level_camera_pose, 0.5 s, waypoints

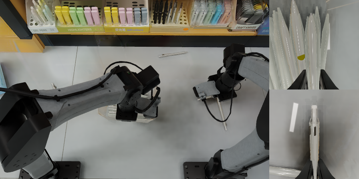R 321 713 286, 1 100 0, -27 0 96, 8. L -19 667 201, 0 100 0, -8 0 -100, 17. Camera 727, 1 92 40, 100 -1 0
R580678322501600500473500596008 L495667300500600500492500400017

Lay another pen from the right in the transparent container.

R580678322501600499473501596007 L495665299499600500493500400017
